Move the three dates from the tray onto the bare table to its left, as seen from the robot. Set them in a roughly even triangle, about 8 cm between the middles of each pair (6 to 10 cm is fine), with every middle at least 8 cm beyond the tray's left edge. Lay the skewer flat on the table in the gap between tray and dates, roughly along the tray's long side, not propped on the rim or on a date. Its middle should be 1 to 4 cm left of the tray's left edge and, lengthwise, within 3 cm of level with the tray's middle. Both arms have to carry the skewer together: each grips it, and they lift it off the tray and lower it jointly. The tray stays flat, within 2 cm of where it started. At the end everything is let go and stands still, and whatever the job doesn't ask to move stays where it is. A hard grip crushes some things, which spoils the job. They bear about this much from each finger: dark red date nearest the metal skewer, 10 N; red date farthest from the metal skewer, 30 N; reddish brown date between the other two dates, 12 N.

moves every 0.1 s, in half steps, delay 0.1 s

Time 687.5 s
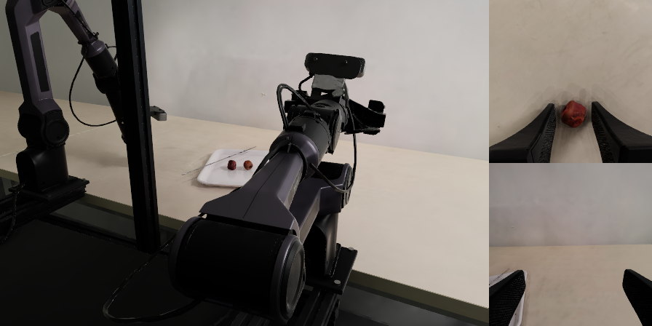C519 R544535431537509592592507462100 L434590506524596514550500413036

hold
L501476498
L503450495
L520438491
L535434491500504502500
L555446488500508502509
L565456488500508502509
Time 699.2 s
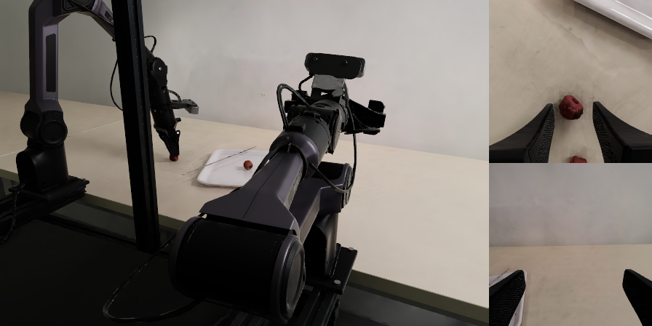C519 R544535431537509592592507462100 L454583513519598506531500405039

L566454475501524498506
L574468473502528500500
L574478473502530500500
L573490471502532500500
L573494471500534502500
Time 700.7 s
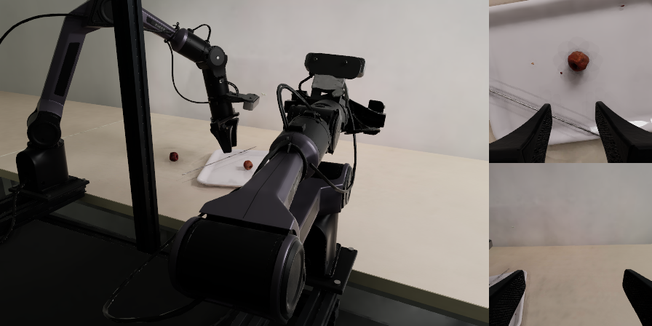C519 R544535431537509592592507462100 L494579499520598495475500403044

L534498481500514500500
L527502485500512500500
L522504488500512500500
L520506489500512500500
L518504489500510498500
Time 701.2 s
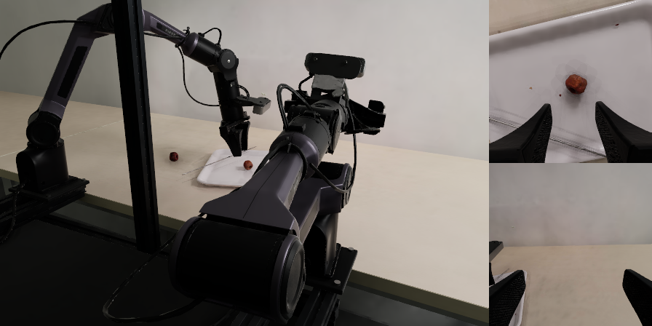C519 R544535431537509592592507462100 L499581497519598494468501405044

L518504489500508498500
L520504489500508498500
L519504487500508498500
L516500488500508498500
L512496489500506498500
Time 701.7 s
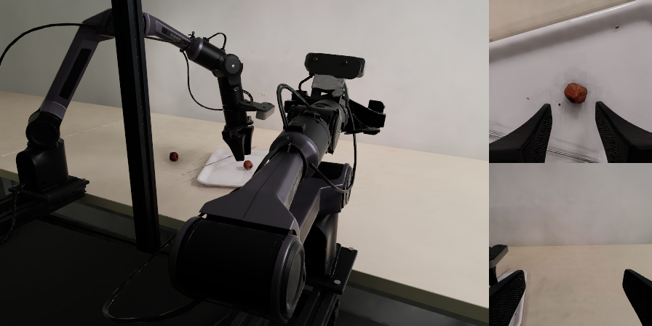C519 R544535431537509592592507462100 L501583496518598493465500406044

L510492491
L510490491
L509490494
L508492492
L506494492
L503496495
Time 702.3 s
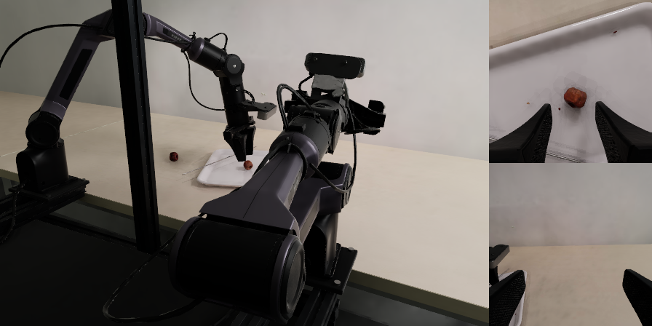C519 R544535431537509592592507462100 L502583495519598493464501407044

hold
hold
hold
L504516499500500500494
L505536497500500502494
L507542494
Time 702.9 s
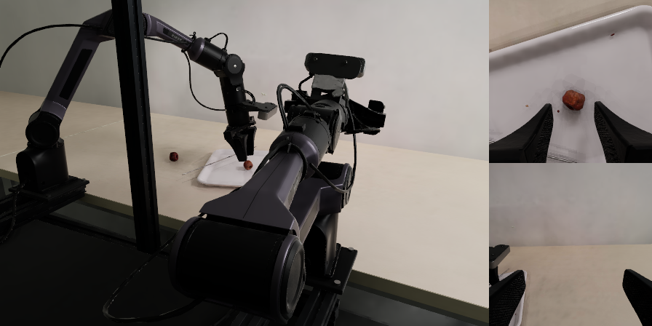C519 R544535431537509592592507462100 L503584494519598493463500407039

L507542496
L506528499500500500486
L502516501500500500486
L500508500500500500493
L500504502
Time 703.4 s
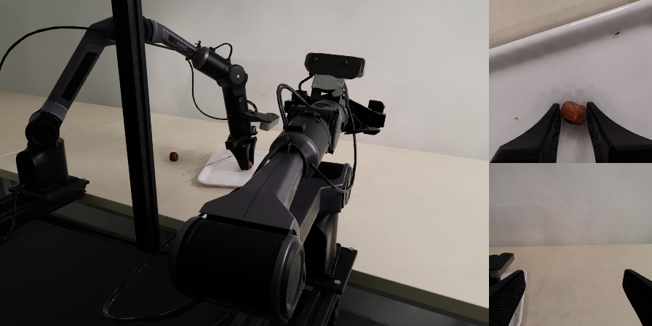C519 R544535431537509592592507462100 L503589494518598492462499407027

L500504502
L500504502
L500490502
L500474502
L500450502
L500426500
L498436500
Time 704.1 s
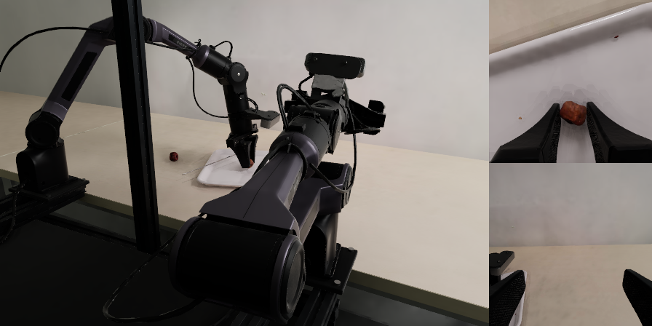C519 R544535431537509592592507462100 L504585494518598492462499408026

L499456502
L497478503
L497486503
L497486505
L497486505
L499488504
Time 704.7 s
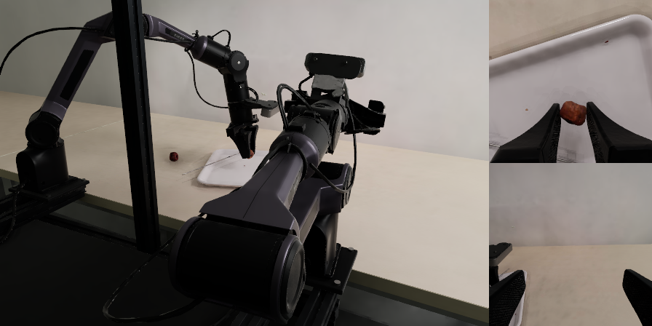C519 R544535431537509592592507462100 L504581494518598492462499407026

L499490502
L499494502
hold
hold
hold
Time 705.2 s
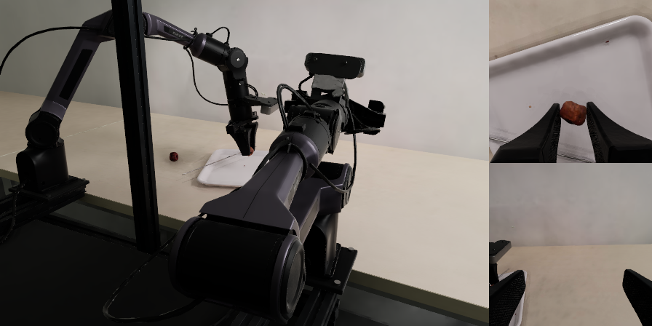C519 R544535431537509592592507462100 L504579494518598492462500407026

R501506514488498509500 L473502500500486500500
R502512526476498518500 L449502500500474500500
R503514538467496527500 L428504501500462500500
R505514544466496529500 L427506504500456498500
R501518553465496532500 L428506508501452498500
R500522558465494532500 L430506507501450498500
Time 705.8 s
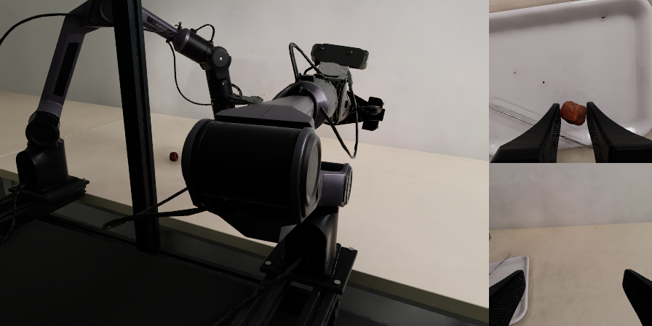C519 R545538438532534588592512462100 L491578493519598496485499401026

R493526564467494531500 L432506507501450498500
R487528565467492531500 L434506506500450498500
R480528567468492529500 L435506506500450498500
R474528568469492526500 L437506505500450498500
R469528565473492525500 L435508506500450498500
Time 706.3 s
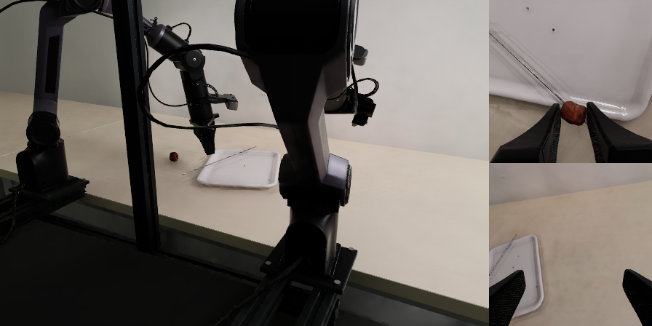C519 R542543452518559579589524462100 L477578493519598503520500402026

R466530562474494521500 L434508506500450500500
R462530561475494516500 L432508507500450500500
R459530560475498516500 L429510505500450500500
R461530557476498512500 L425516504501452498500
R460528555478498510500 L423520505501452498500
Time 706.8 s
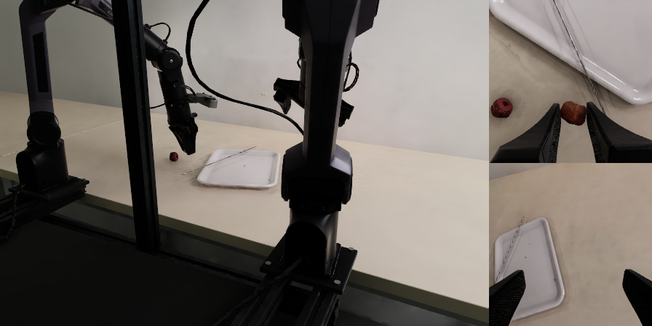C519 R534550466506575566587529460100 L460578493516598511555500416026

R474518537485500506500 L450516504500468498500
R477518532486500503500 L458524504500478500500
R477516531488500503500 L462528503500486500500
R475518531488500503500 L459532502500486500500
R483512521490500502500 L471524501502490500500
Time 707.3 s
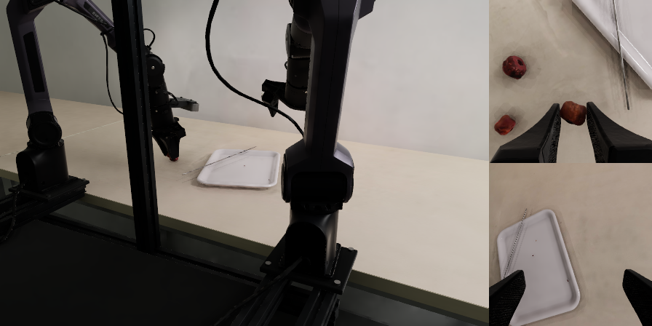C519 R528553473503580561586529458100 L452582493514598513566500425026

R488510517492500500500 L484524502
R487510516492500500500 L490526502
R489510515494502500500 L492528500
R489510513494500500500 L490530500
R491510513494500500500 L489532499
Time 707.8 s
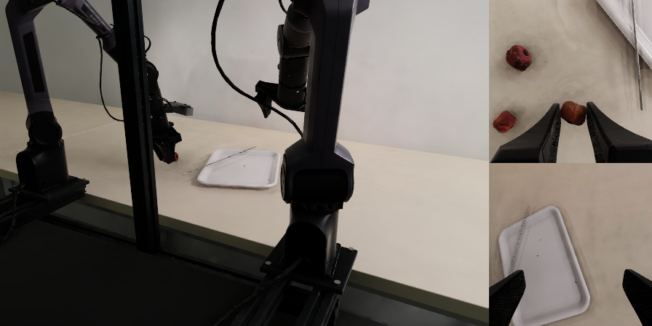C519 R526555477502582558585529456100 L451585494516598515568500427026

R491508513494500500500 L487534499
R491508513494500500500 L487532499
R494508510494500500500 L489530499
R497506505 L491524498
R500504500 L491518496
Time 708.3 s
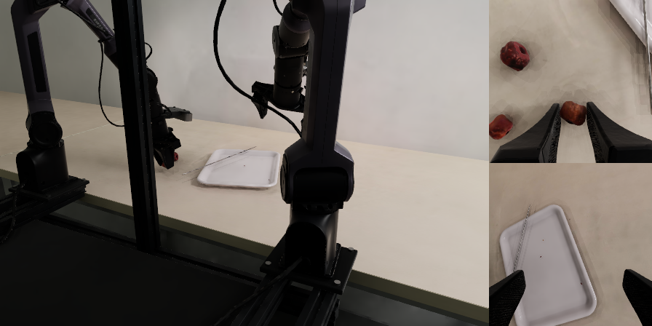C519 R524556479502583556585528455100 L450588494516598515568500427026

L491516496
L489514497
L491514496
L491514496
L493512498
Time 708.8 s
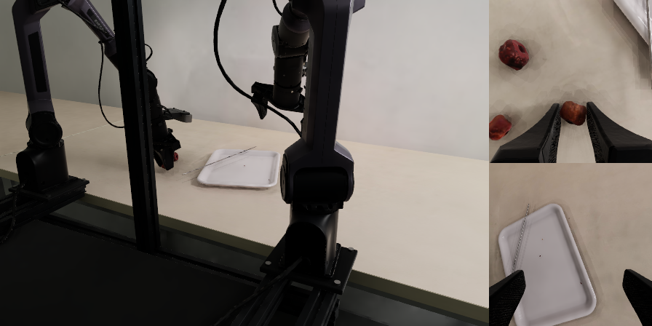C519 R524556479502584555585528455100 L449589494515598515568501427026

L496508499
L498504500
hold
hold
R486512520498502500495 L498502500498500500513
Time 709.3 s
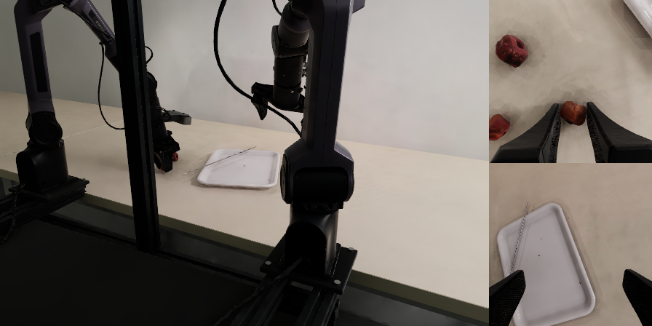C519 R524557479502584554585527455099 L449590494515598515568501427029

R473524540496504501495 L498502500498500500513
R464532552492506502490 L500482498500500500507
R462534555490506502490 L501462496
R462532555488508503490 L504448491
R464534554488508503490 L512438489
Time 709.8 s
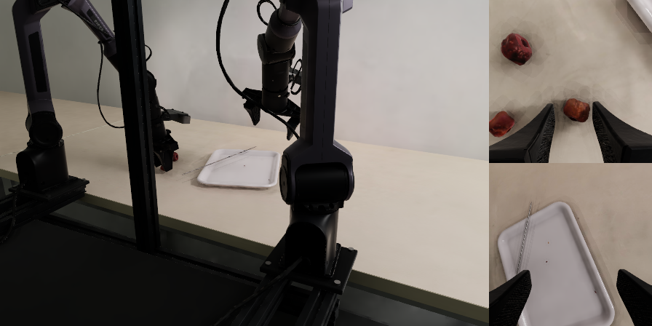C519 R517563489503587550583525451084 L448587494514598515568501427039

R464534552488508503490 L524442482501496496500
R464534552486508503490 L533446475500492494500
R464534552486508503490 L540456471502490493495
R463534550486508503490 L544464469503490495495
R461536549487510505490 L548474468505492495490
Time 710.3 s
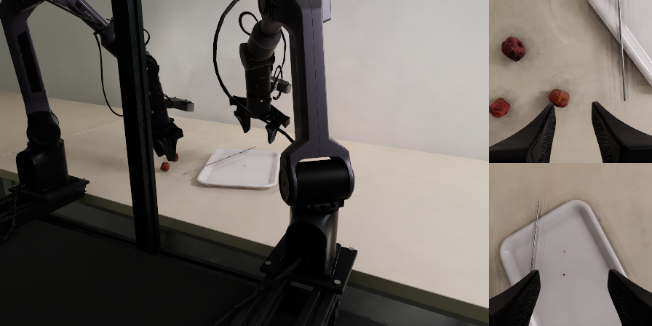C519 R509570501505591542581521445065 L453580489514598515571501430035

R459536549485510506490 L550480469505492495490
R472524530489508505490 L534486479503494497494
R473522525491506504490 L531494482501494498500
R473518525493506506490 L529498483501494498500
R474518529493506506490 L530498480
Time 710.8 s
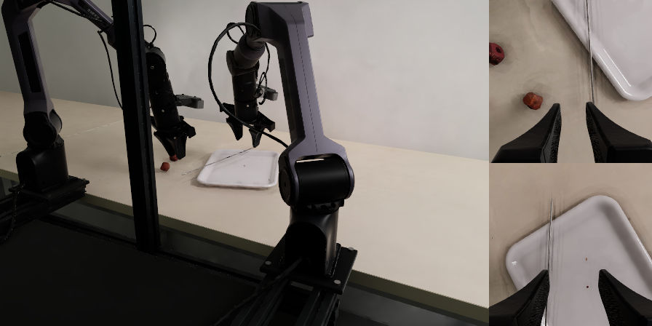C519 R503576510505593535579518441046 L460578484515597518575500433025

R482514517493506506490 L523496486
R484512512495504503490 L520498491501498498500
R484510512495504503490 L517502496
R484508512497504503490 L517504496
R486508510497504503494 L518502498503498497500
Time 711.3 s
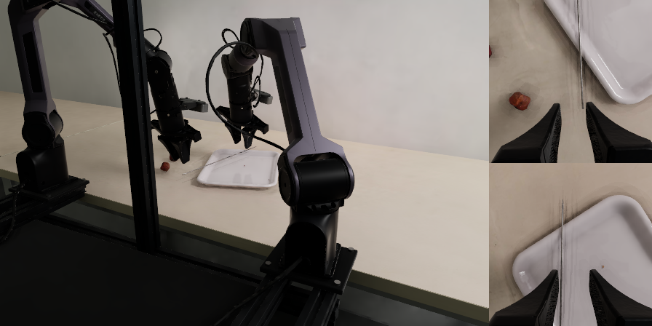C519 R500580515505594532577517438026 L462580482514597519576501435025

R487506507497504505500 L518500498
R488506509 L518500498
R486506510497502503500 L519500495
R487506507 L517500496
R490502500 L516496496
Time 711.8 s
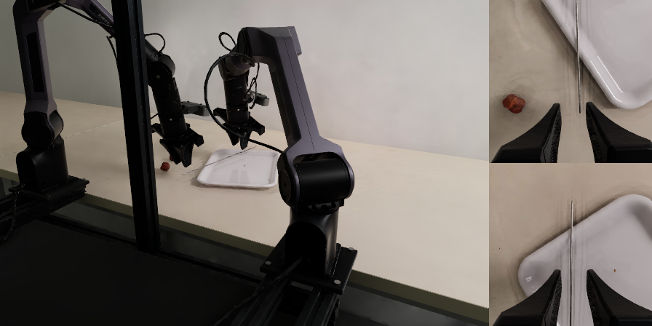C519 R498581517505595531577516438025 L463582481514597520577502436025

R493500498 L514494499
R495498497 L512492499
R497498497 L512492499
R497498497 L512492499
R497498497 L510494500
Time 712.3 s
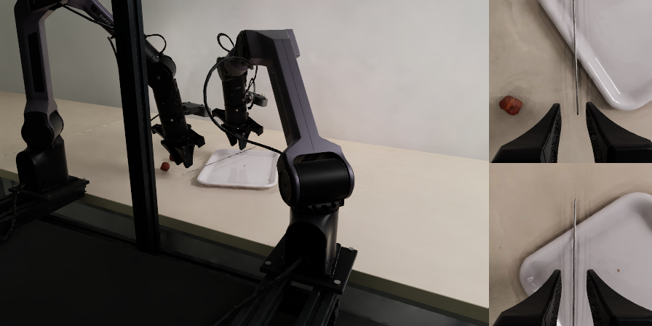C519 R497582517505595531576516437025 L464582481515597520576501436025

L506496499
hold
hold
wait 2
R503510505500500502495 L503510503500498498495
R506518509500500502495 L508518506500498498495
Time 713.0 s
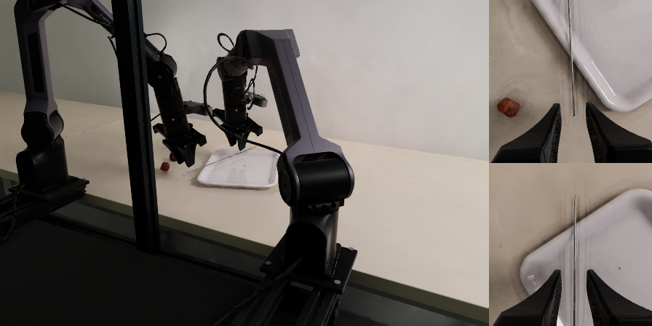C519 R497582517504595530576517437023 L465582481516597520576501436023

R507522511500500502495 L508524508500498500494
R508526515 L506524509
R506520515 L502516508
R504518516 L504514507
R502514518 L502514508
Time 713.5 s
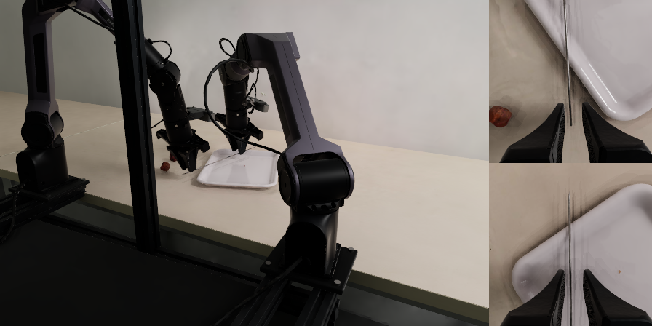C519 R498585517504596528575516436018 L467586481516597520576501435018

R503516520 L502518508
R503518520 L502518508
R502512516 L500514506
R501508514 L497508505
R501502514504498501495 L495504505500498500495
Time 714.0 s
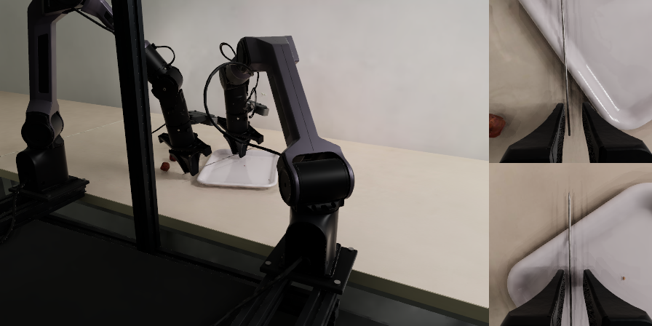C519 R498588518504596529575516436017 L468588482516597520576501435016

R501502514504498499495 L495504503500498500495
R501502512504498499494 L495504503500498500494
R503504512504498499495 L494504501498498500495
R502502508504498499495 L492504502499498502495
R504500507502500500495 L494504500499500502495
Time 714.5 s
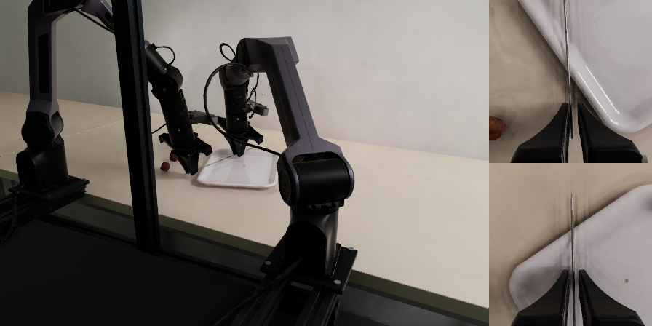C519 R497588519504595530575517436006 L468588483517596521577500436004

R503500503502500500495 L495502497
L495502497
L495502497
L496502499
R502500501500502500507 L496502499
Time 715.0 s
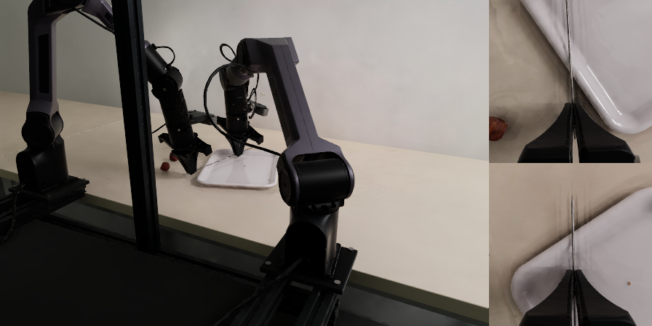C519 R497588519503595530576517437002 L468588483517596520577500436001

L496502499
L496502499
hold
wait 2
R500484500500500500500 L498484499
R500466500 L497466497500498500500
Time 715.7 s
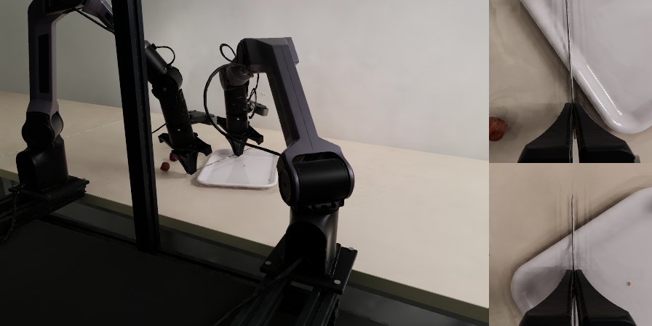C519 R497588519504595530576517437002 L468588483517597520577500436001

R482452500500488500500 L497454486500486500500
R467442500502476500500 L496444476500474500500
R451448502502464500500 L498456466501464498500
R440460500504458499500 L499470461501458496500
R432472500504456499500 L499480463501454496500
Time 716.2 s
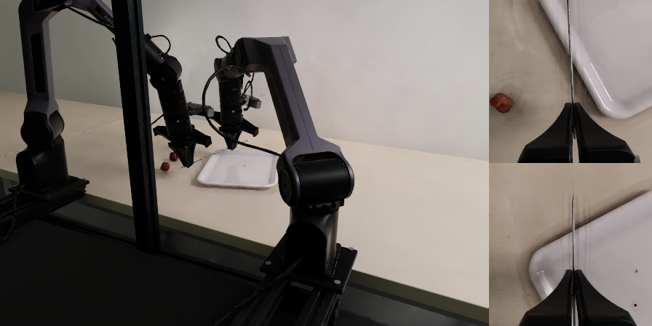C519 R490582518499596529584516449002 L466582479513597522586500448001

R428480501504454499500 L500486465501454498500
R425484498502454500500 L500492467500452498500
R427488496502454500500 L504496468500452498500
R452492498502468501500 L507498478501468498500
R462504497502476501500 L508510484501474498500
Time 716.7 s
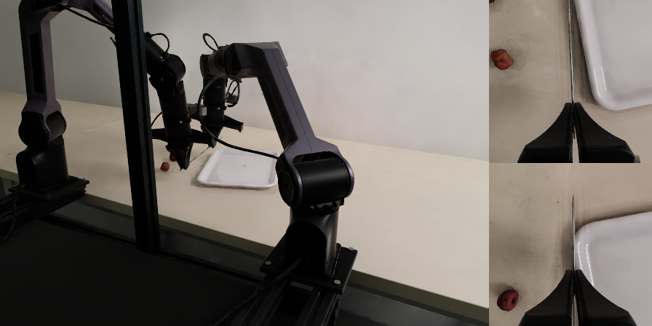C519 R476582517491596528596516476002 L464581472505597525597501476001

R469514499502480501500 L507520488501480498500
R469518501502480501500 L508526490501480496500
R476512502502484501500 L508518492501484496500
R484510502502490501500 L509516494501490496500
R489510505504494501500 L507516496501494498500
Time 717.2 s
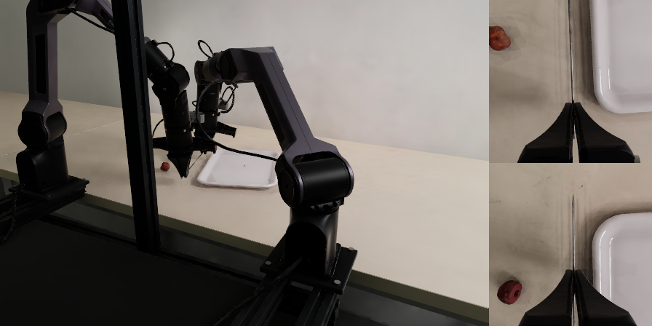C519 R473586517489596526597516484002 L465586471503597526599501485001

R493512504502496501500 L507518496
R493512504 L507518494
R492514502 L509518494
R492512502 L509518494
R492510502502496501500 L507516494
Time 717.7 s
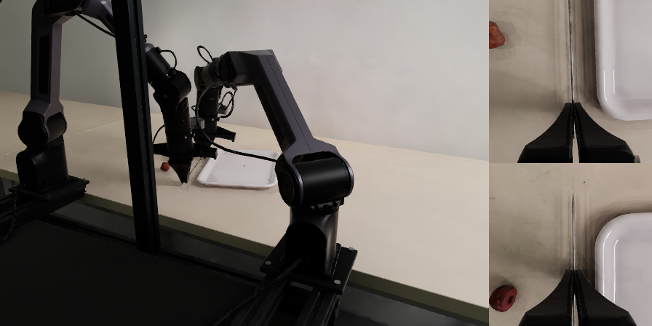C519 R473590517489596526597516484002 L465589471503596526599501486001

R492504502502496501500 L507510494
R492500502502496501500 L507504494
R492496502503496503500 L509500496
R494494501 L509500496
R494494501 L509500494
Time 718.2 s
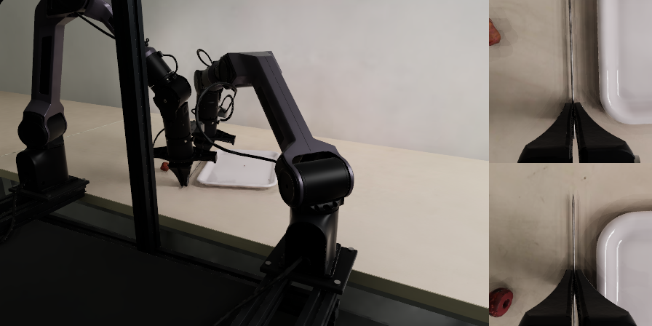C519 R472591517488596527597516484002 L464591471502596527599501486001

R494494501 L509498494
R496494501 L509498496
R497494503 L507498496
R499494502 L507498496
R499496502 L508498498
